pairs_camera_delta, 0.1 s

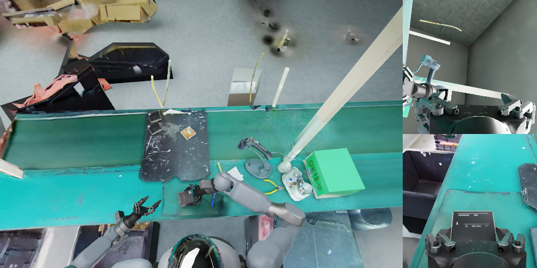R -92 378 1266, -69 46 55, -17 -85 49, 80. L -233 324 1085, 74 -68 -6, -45 -42 -79, 102. Camera 1329, -1 -48 -88

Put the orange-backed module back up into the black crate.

R: position x=-13 y=-16 z=-33 rotation rx=-2.7 ry=-8.1 rz=+3.8 grip=-12 | L: position x=+0 y=+0 z=+0 rotation rx=+0.0 ry=+0.0 rz=-0.1 grip=+1
